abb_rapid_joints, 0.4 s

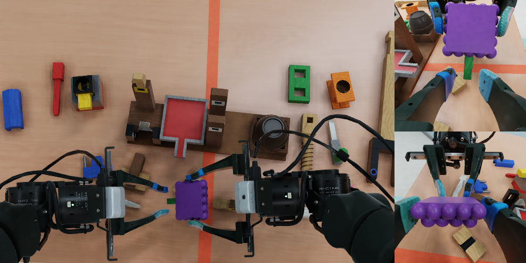R joints 22 23 -66 45 -18 28 63, 184 11 97, -4 99 -16, 98 7 16, 59. L joints -14 -32 57 43 20 -24 -66, 186 63 68, 11 -96 -26, -98 -7 -16, 24. Camera 44 4 914, 29 1 -96, 3 -100 0
T_ROB_R: MoveAbsJ [22.4,23.3,-65.9,44.9,-18.2,28.1,63.4], vmax, fine, tool0;
T_ROB_R: g_MoveTo 58.5;
T_ROB_L: MoveAbsJ [-14.0,-32.5,56.9,42.9,19.7,-24.4,-65.9], vmax, fine, tool0;
T_ROB_L: g_MoveTo 23.8;

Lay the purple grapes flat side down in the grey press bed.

T_ROB_R: g_MoveTo 18.2;
T_ROB_L: MoveAbsJ [-13.3,-34.7,56.7,43.4,19.3,-24.3,-68.2], vmax, fine, tool0;
T_ROB_L: g_MoveTo 24.1;
